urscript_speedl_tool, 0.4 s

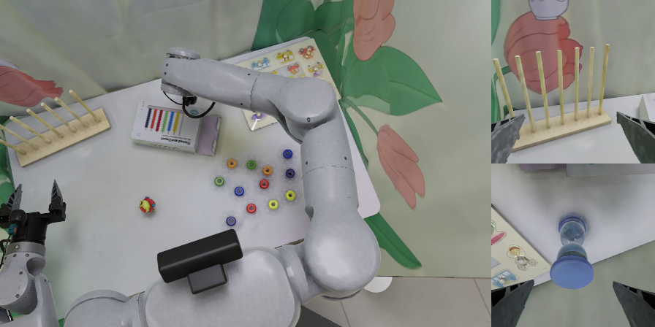R -116 1069 529, 8 91 41, -98 -1 22, 64. L -488 977 199, -13 31 94, 99 0 14, 78. Camera 1195, 0 97 25, 100 0 0

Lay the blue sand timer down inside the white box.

speedl(in_tool([-0.007, 0.003, 0.011, -0.03, -0.08, -0.07]), a=5) # right
rq_move(43) # right
speedl(in_tool([0.000, 0.000, 0.000, 0.00, 0.00, 0.00]), a=5) # left
rq_move(0) # left
